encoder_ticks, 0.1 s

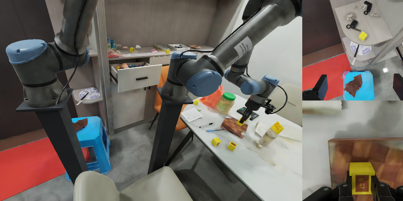R joints -174 -134 -121 -15 90 59, -82 -811 73, 0 0 -100, -59 81 0, 25. L joints -45 -54 -110 -84 69 39, 378 368 672, 50 0 -86, 2 -100 1, 87. Camera -565 -3 620, 79 -24 -57, -22 -97 11
65,528,667,1881,3070,2716,25,1541,1438,799,1092,2838,2496,87

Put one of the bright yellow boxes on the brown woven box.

64,516,672,1887,3070,2715,4,1541,1438,799,1092,2838,2496,87
